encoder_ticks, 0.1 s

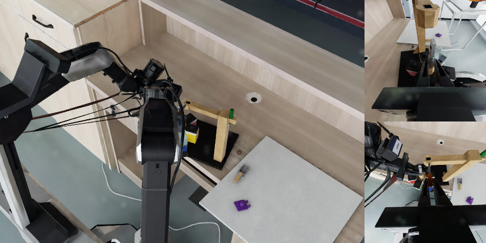R joints 44 119 -59 -29 -28 12, 411 -49 247, 80 19 -57, 24 -97 0, 9. L joints -21 153 -100 -18 -58 37, 471 0 150, 6 -95 -32, -100 -7 3, 12. Camera -151 -547 1073, 50 43 -75, 65 -76 0
2548,3401,1372,1719,1730,2189,9,1808,3791,908,1842,1387,2469,12

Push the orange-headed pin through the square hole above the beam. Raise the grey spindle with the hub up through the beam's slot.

2548,3401,1372,1719,1730,2189,0,1807,3784,901,1837,1378,2467,0
